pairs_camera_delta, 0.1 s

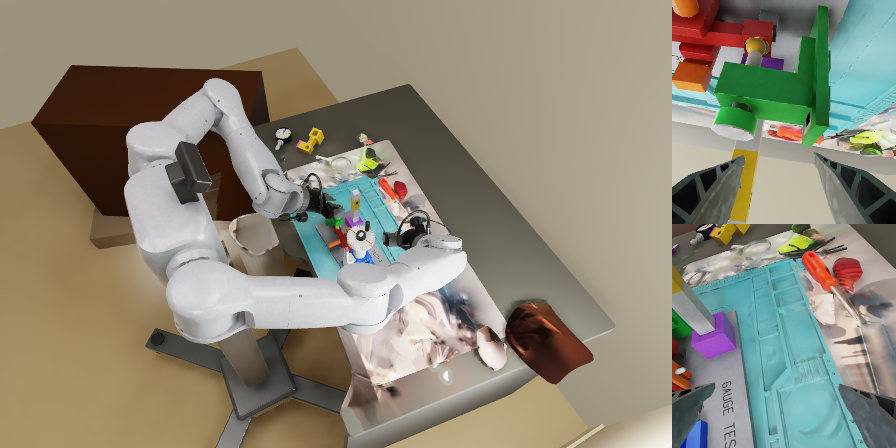R 182 29 1242, -31 -20 93, 95 -3 31, 81. L 8 -65 1260, 69 6 72, -55 -60 58, 47. Camera 1118, 0 -57 -82

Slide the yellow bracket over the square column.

R: position x=+0 y=+0 z=+0 grip=+1 | L: position x=-13 y=-37 z=+10 rotation rx=-7.6 ry=-1.5 rz=-5.7 grip=+1
